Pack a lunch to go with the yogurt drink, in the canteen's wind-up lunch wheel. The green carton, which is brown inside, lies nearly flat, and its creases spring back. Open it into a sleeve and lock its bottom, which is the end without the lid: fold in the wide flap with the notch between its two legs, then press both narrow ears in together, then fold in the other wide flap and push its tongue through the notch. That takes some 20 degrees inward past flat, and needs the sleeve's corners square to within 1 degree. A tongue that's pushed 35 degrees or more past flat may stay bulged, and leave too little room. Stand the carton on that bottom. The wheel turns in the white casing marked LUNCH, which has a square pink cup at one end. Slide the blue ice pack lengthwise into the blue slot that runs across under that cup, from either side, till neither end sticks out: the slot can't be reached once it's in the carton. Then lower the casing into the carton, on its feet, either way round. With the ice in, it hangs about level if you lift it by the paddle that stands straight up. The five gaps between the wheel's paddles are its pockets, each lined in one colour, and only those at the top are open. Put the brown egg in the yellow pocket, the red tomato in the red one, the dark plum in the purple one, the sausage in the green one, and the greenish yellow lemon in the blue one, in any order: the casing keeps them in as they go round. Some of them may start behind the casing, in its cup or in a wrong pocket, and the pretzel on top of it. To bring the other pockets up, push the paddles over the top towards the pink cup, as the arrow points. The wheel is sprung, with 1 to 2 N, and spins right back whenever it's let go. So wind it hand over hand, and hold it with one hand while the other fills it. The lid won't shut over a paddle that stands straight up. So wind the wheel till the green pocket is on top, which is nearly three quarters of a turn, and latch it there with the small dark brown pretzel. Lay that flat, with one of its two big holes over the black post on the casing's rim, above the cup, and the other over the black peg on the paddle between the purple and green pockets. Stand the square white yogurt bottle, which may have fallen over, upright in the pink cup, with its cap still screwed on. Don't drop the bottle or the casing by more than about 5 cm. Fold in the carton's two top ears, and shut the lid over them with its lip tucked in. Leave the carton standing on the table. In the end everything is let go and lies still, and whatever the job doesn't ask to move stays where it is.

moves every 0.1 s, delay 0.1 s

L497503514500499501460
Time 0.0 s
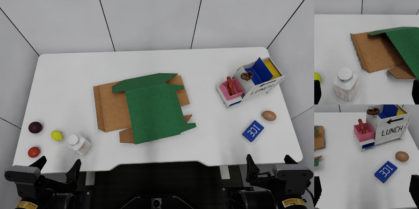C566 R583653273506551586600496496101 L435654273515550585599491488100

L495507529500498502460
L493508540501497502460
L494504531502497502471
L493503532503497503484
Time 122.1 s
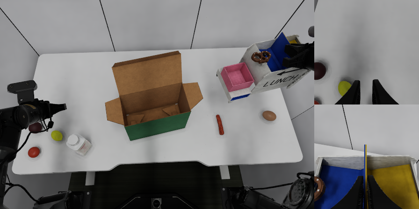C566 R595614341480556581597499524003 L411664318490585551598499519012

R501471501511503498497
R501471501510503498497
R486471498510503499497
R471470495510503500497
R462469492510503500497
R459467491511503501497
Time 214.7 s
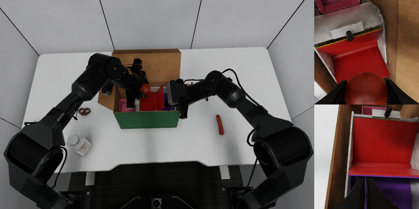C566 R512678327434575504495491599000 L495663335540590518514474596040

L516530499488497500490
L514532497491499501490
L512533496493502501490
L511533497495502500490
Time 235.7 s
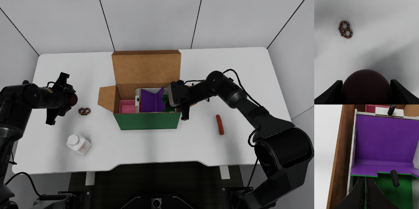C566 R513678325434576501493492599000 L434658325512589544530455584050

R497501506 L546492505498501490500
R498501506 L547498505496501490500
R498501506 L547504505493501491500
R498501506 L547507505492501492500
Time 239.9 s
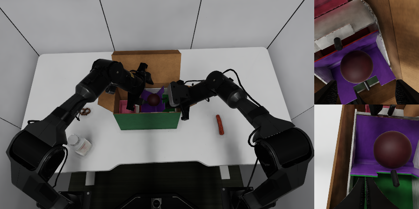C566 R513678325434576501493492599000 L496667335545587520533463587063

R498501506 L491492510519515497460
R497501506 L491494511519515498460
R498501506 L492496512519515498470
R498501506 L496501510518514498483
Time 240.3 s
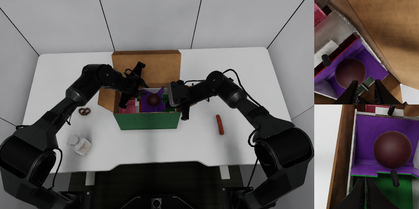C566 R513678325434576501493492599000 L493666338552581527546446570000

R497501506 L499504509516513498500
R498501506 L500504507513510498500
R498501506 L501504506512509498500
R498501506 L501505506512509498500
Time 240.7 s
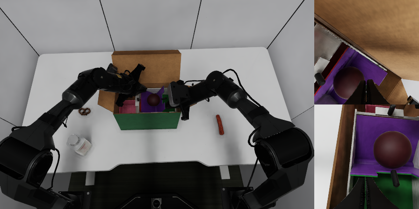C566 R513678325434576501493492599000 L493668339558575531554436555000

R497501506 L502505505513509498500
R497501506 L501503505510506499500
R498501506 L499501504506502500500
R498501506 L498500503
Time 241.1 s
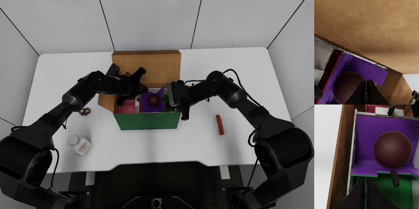C566 R513678325434576501493492599000 L495669340562571533557430543000

R497501505 L497500503
R497501506 L498500502
R498501506 L498500502
R498501505 L498500502
R497501506 L497500502
R498501506 L497500502
R498501506 L498500502
R497501506 L498499502
R498501506 L498499502
R498501506 L498499503
R497501506 L498499503
R498501506 L498499502
R498501506 L498499502
R498501506 L498500503
R498501506 L497499503
R497501506 L497499503
R498501506 L498499502
R498501506 L498499502
R497501506 L498499502
R498501506 L498499502
R497501506 L498499502
R498501506 L498499502
R498501506 L498500502
R490498503501508500500 L498500502
R483494501501515501500 L498500502
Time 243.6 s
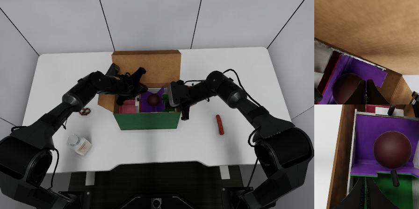C566 R513678325435576502493492599000 L494669340562571534557430543000

R479493501501515501500 L498499502
R475491501502510501500 L498500502
R473488502503505502500 L499500501
R472486503504503503500
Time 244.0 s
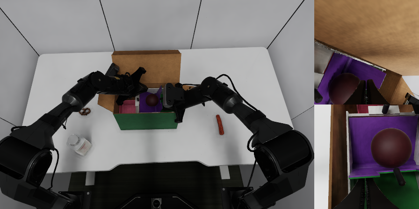C566 R509680325438578509506494600000 L494669340562571534557430542000

R470486503503502506500 L509501501
R469486503503502508500 L519503502
R474484504503502507500 L526504503
R478483504503501506500 L530506503
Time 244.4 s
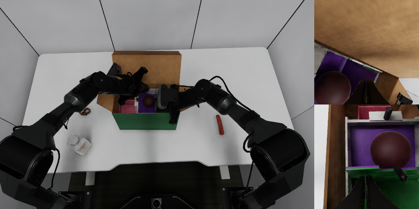C566 R504681324437577509507495600000 L498669341562570535556429542000

R482482504504501506500 L524509503
R483481504504501506500 L518513503
R484481504504501505500 L514515503
R485481504504501505500 L513515503
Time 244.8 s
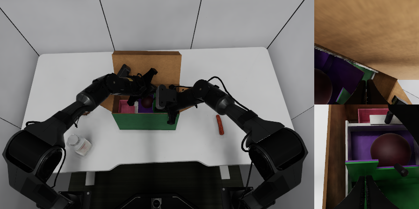C566 R504681324436576508507495600000 L504672341562570535556429543000

R485481505504501505500 L497516502502499506500
R485481504504501505500 L481517501504497513500
R496470504504501505500 L474518500504497517500
R507460503504501505500 L471520499503496519500
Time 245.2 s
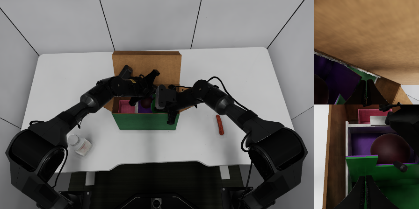C566 R504681324436576509507495600000 L502674342555573540561432540000

R510457502504501505500 L477519498501497516500
R515463502505500499500 L480519497500497516500
R518472505505499493500 L480519497499498517500
R521479506506498488500 L485516496499498513500
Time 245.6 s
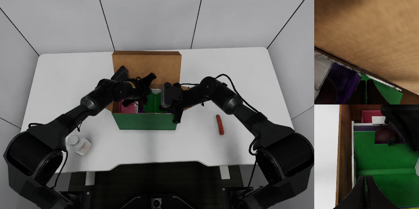C566 R509676323438578507505495600000 L496678342542580544570441540000

R522483507506497486500 L489512496498499508500
R525489507506497485500 L491511497497499505500
R527493506506497483500 L490512497496499505500
R512496508506498490500 L491511497496499504500
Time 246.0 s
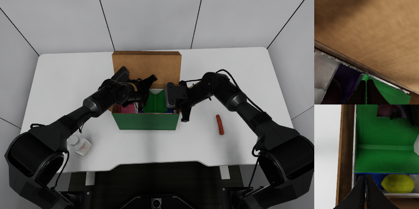C566 R518676323453588505498493600000 L496679342538581544573444540000

R498501508505500496500 L493510498497499503500
R496501508505500499500 L493510498497500503500
R494505508504501500500 L493509498497500503500
R492510507503501500500 L493509498497499503500
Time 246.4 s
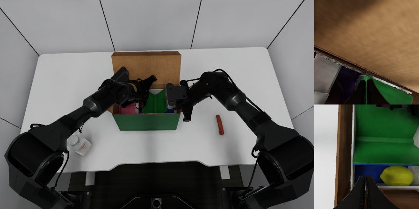C566 R518676323456590506497491600000 L495679342538582544573445540000

R491512507 L493510498498499503500
R494511506 L493509498497499503500
R494505505500501505500 L494509498497499503500
R492501504498501509500 L493509498497500503500
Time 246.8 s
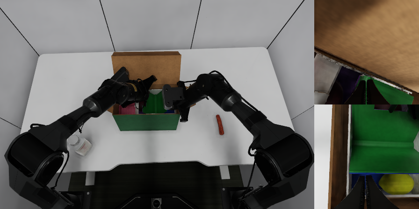C566 R516678324456589507496490599000 L495679342538582544573445540000

R492500504498501511500 L494509498497500503500
R491498504497501512500 L494509498498499503500
R490496504497501514500 L493509499498499503500
R490496505498501513500 L494509499498499503500
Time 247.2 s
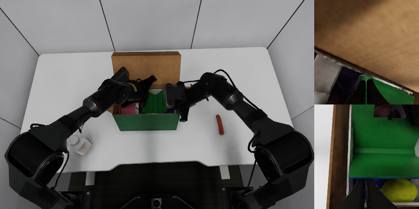C566 R514678324445583503498495600000 L495679341537582544573445541000

R492496505499501509500 L495508499498500503500
R494497505501501505500 L496507499498500502500
R495498505502501503500 L496507499
R496498505502501502500 L496507499
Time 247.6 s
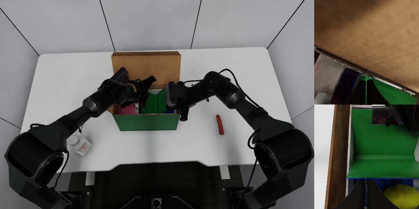C566 R513678324439579501498497600000 L494679341537582543573446541000

R496498505 L496507499
R496498505 L496507499
R496498505 L496507499
R496498505 L496507499
R496498505 L496507499
R496498505 L496507499
R496498505 L497507499
R496498504 L497506499
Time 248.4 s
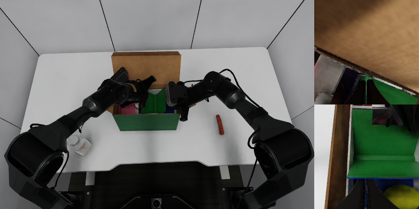C566 R513678324439579501498497600000 L494680341536582543574446541000

R497498504 L497506499
R497498504 L497506499
R497498504 L497506499
R497498504 L497506499
R497498504 L497505499
R497497503 L498505499
R498497503 L498504499
R498498503 L499504499
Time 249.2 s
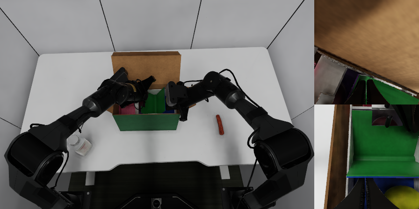C566 R513678324439579501498498600000 L494680342536583543574446541000

R498497503 L499504499
R498498503 L499504499
R498498503 L499504499
R499497503 L499504499
R499498503 L499503499
R498498503 L499502499
R498498503
R498497503
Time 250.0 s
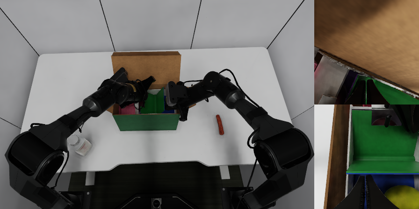C566 R513678324439579501498498600000 L494681342536583543574447542000

R499497503
R498497502 L499486495
R498498501 L498472492
R497498500501502500500 L498459490
R497497500 L488453493504500500500
R498497499 L478454497509501500500
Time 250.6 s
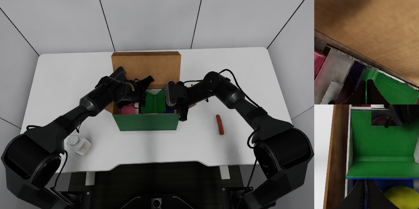C566 R513679324439579501499498600000 L491675338533586539576451544000

R497497497 L474457499511502500500
R497497497 L468462501513502501500
R497497497 L465467502514502502500
R497497497 L463469502516502502500
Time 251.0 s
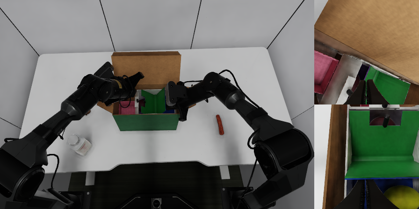C566 R513679325439579502500497600000 L480666337531583545577450539000

R497497497 L476474504514502501500
R497497497 L477472505515502501500
R497497497 L473469505516502502500
R497497497 L466466505518501503500
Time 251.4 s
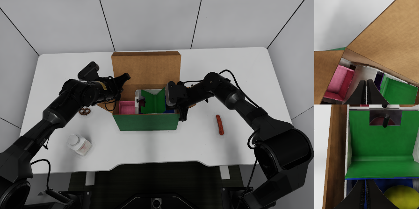C566 R513679325439579502500497600000 L469662336529580553580449533000

R497497497 L477471505515501502500
R497497497 L476471505515500502540
R497497497 L472470505516500504540
R497497497 L465467505519500505540
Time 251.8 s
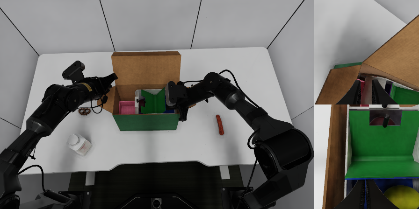C566 R513679325439579502500497600000 L459657337525575561582450528030

R497497497 L476471505516500503540
R497497497 L474480505513500505529
R497497497 L470486504512499507513
R497497497 L466489504511499508500
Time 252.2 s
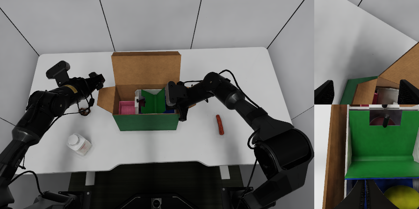C566 R513679325439579502500497600000 L447655337518571568586455524072

R497497497 L473500504508501508500
R497497497 L479511505505503509500
R497497497 L484520505502504510500
R497497497 L491511506503503506500
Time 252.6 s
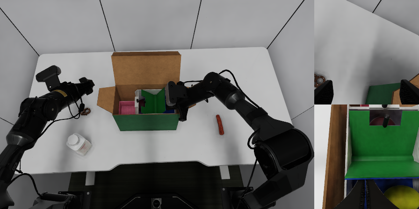C566 R513679325439579502500497600000 L438662336512573567591465522072

R497497497 L492515507502504506500
R497497497 L491519507501505507500
R497497497 L489527507499506509500
R497497497 L494516507501504506500
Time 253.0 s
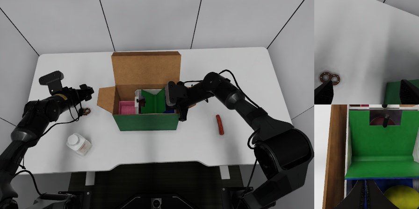C566 R513679325439579502500497600000 L434672335508578562595475519072

R497497497 L493516508500504506500
R497497497 L491520508500505507500
R497497497 L488528508498506509500
R497497497 L492518508500505506500
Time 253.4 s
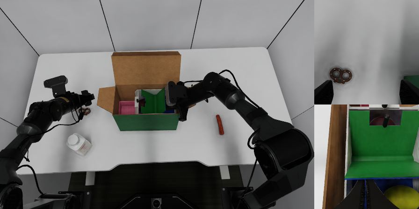C566 R513679325439579502500497600000 L430683335506583556597483516072

R497497497 L492517509500506506500
R497497497 L490521510500507507500
R497497497 L489526509499507507500
R498497497 L493518509500505505500
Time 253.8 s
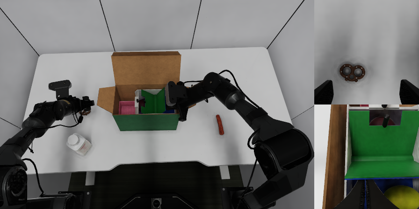C566 R512679325439579503501497600000 L426693334503587549599492509072

R498497497 L494513509501504504500
R499497498 L495510510502503503500
R499497499 L495510510502504503500
R499497499 L496508510502503503500
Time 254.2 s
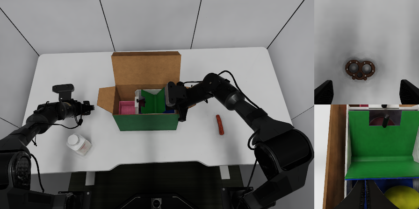C566 R512679324439579503501497600000 L424701334502590544600496504072

R499497499 L497505510503502502500
R499497499 L497502510503502501500
R499497499 L497500511504502502500
R499497499 L498499510504502502500
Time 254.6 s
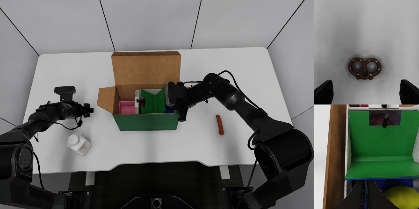C566 R512679324439579503501497600000 L423705333501591541600498501072

R499497499 L499499511504501501500
R499497499 L498499511504501501500
R499497499 L499497511504501501500
R499497499 L500493512505500501500
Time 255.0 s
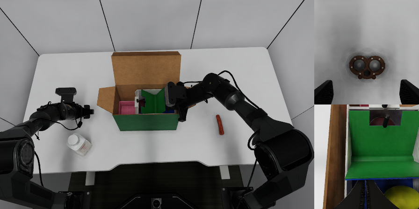C566 R512679324439579503501496600000 L422708333501592539600499500072

R499498499 L501491512506500501500
R499498499 L501490513506500500500
R499498500 L501490513506500500500
R499498500 L501490512506500500500
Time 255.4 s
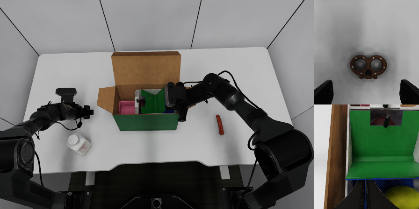C566 R512679324439579503501496600000 L422708333501592539600499500072

R499498500 L501490512506500500500
R499498500 L501490512506499500500
R499498500 L501490512506499500500
R499498500 L501490512506499500500
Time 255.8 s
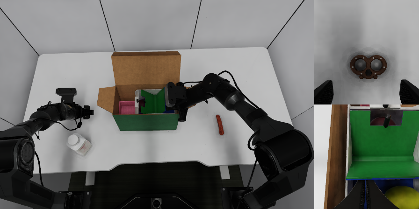C566 R512679324439579503501496600000 L422708333501592539600499500072

R499498500 L502490512506499500500
R499498500 L502490512506500500500
R499498500 L502491512506500500500
R499498500 L501490512506500500500
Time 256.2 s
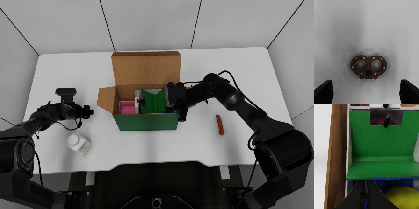C566 R512679324439579503501496600000 L421708333501592540600499500072

L501491512506500500500
L502491512506500500500
L502491512506500500500
L502491511505499500500
